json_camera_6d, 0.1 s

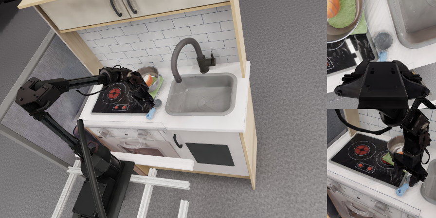R -60 -19 876, 34 54 77, 79 27 -55, 37. Camera 764, -34 -55 -76
{"arm": {"position": [-0.060, -0.019, 0.876], "rotation": [0.504, -0.795, 0.336, 0.792, 0.270, -0.548], "gripper": 0.037}}

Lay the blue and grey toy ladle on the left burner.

{"arm": {"position": [-0.059, -0.016, 0.879], "rotation": [0.510, -0.783, 0.356, 0.794, 0.270, -0.545], "gripper": 0.039}}
